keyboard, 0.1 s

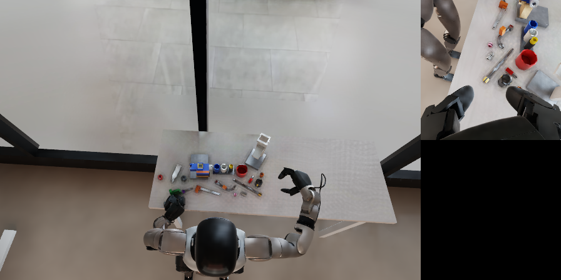R 321 1064 369, -64 77 4, -13 -16 98, 41, tips -13 58 129, -14 108 127, -47 42 59. L -178 1226 359, -33 26 91, 94 0 34, 12, tips 4 75 122, 6 93 128, 45 42 56. Camera 1254, 1 88 48, 100 -1 0

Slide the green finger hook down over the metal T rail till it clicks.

R> x2 L> w1 x12
